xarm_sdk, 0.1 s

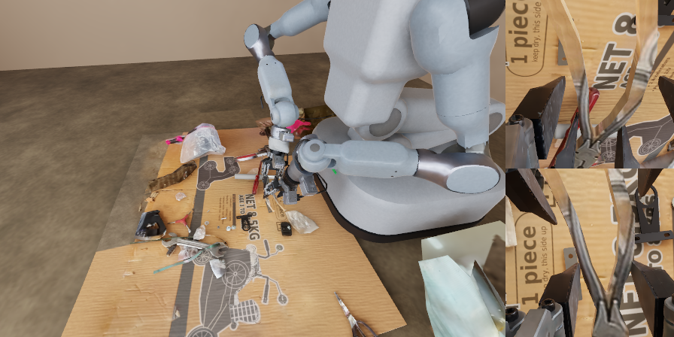R 277 14 123, 26 37 -89, 97 -9 25, 36. L 278 62 122, 30 -33 -89, 95 16 26, 62. Camera 457 643 796, -14 -74 -66, -98 18 0
right.set_servo_cartesian([276.9, 13.5, 122.9, 164.5, -22.4, 91.0])
right.set_gripper_position(301)
left.set_servo_cartesian([277.6, 62.4, 122.1, 163.6, 21.3, 93.5])
left.set_gripper_position(519)

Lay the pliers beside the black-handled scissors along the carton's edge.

right.set_servo_cartesian([279.0, 13.3, 123.1, 163.9, -22.2, 91.6])
right.set_gripper_position(163)
left.set_servo_cartesian([278.1, 62.5, 121.4, 163.7, 21.3, 93.1])
left.set_gripper_position(278)
